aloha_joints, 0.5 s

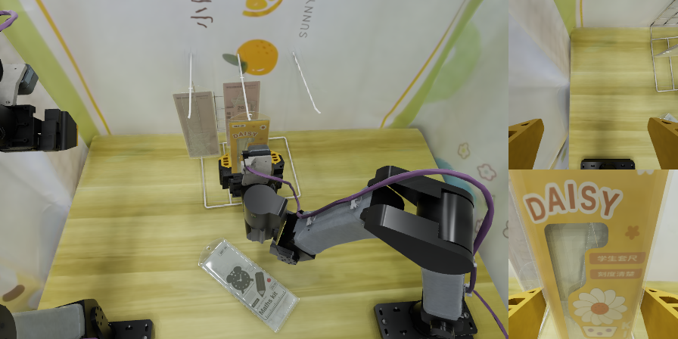R joints 64 117 54 62 60 3, 332 21 163, 100 7 -1, 7 -100 -2, 83. L joints 13 76 97 -84 6 11, 271 376 315, 47 1 -88, 1 -100 0, 93. Camera -73 52 709, 56 -6 -83, -7 -100 3
[0.222, 1.333, 1.701, -1.460, 0.098, 0.198, 1.00, 1.108, 2.051, 0.938, 1.080, 1.045, 0.053, 0.89]

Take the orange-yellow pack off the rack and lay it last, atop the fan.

[0.222, 1.333, 1.701, -1.460, 0.098, 0.198, 1.00, 1.202, 1.925, 0.859, 1.025, 1.155, 0.062, 0.70]
